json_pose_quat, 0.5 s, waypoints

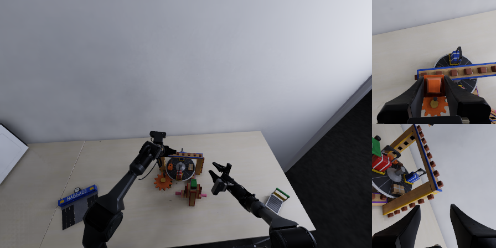R 361 -168 210, 82 55 -18, 40 -33 85, 45. L 443 98 263, 55 -11 -83, -15 -99 3, 31. Camera -40 7 971, 69 -4 -72, -3 -100 2
{"right": {"position": [0.361, -0.168, 0.210], "rotation": [0.148, 0.523, 0.561, 0.624], "gripper": 0.045}, "left": {"position": [0.443, 0.098, 0.263], "rotation": [0.038, 0.953, -0.066, 0.293], "gripper": 0.031}}

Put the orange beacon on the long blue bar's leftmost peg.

{"right": {"position": [0.361, -0.167, 0.210], "rotation": [0.148, 0.524, 0.561, 0.624]}, "left": {"position": [0.462, 0.113, 0.254], "rotation": [0.019, 0.953, -0.038, 0.300], "gripper": 0.019}}
